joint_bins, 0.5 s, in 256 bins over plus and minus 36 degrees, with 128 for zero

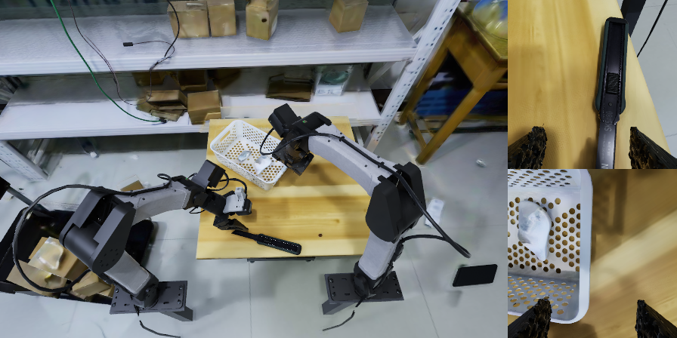R joints 33 102 91 -63 8 70, 343 -119 162, 30 2 -95, -60 -77 -21, 57. L joints -35 93 48 -22 45 55, 194 24 80, -19 -74 -65, -98 21 5, 56. Camera -146 0 876, 55 -1 -83, -4 -100 -2

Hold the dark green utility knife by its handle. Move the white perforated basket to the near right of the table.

128 128 128 128 127 128 152 125 130 120 135 134 135 153
